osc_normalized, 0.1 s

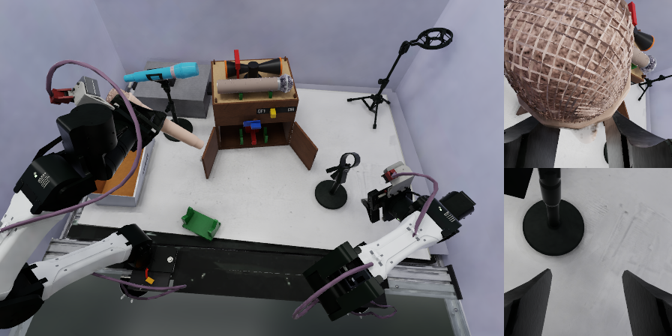R 183 -350 160, 82 33 -47, 45 -88 17, 64. L 222 225 378, 97 -4 -23, 13 -71 69, 34. Camera -188 -13 849, 53 2 -85, 7 -100 2

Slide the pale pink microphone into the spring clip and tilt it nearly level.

[0.038, 0.022, -0.064, 0.042, -0.043, 0.059, -0.50, -0.018, 0.028, 0.020, -0.044, -0.024, 0.047, 1.00]
